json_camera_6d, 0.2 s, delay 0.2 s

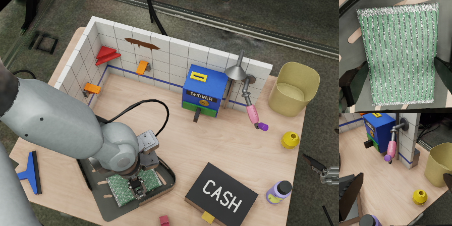R 329 65 790, -51 -42 75, 81 -54 25, 100. L -100 192 999, 1 43 90, 46 80 -39, 80. Camera 994, 0 -43 -90
{"right": {"position": [0.329, 0.065, 0.790], "rotation": [-0.298, -0.731, -0.614, 0.805, -0.538, 0.250], "gripper": 0.100}, "left": {"position": [-0.100, 0.192, 0.999], "rotation": [0.887, -0.422, 0.189, 0.462, 0.799, -0.386], "gripper": 0.080}}

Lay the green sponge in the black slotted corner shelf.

{"right": {"position": [0.329, 0.065, 0.790], "rotation": [-0.298, -0.731, -0.613, 0.805, -0.538, 0.251], "gripper": 0.100}, "left": {"position": [-0.100, 0.191, 0.999], "rotation": [0.885, -0.426, 0.190, 0.466, 0.796, -0.386], "gripper": 0.100}}
